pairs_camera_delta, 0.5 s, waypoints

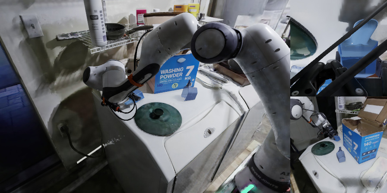R -54 -1 925, 56 26 79, -66 -43 61, 54. Camera 558, 1 -82 -57

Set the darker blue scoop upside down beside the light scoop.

position x=-3 y=-4 z=-9 rotation rx=-0.1 ry=-0.2 rz=-0.2 grip=+22
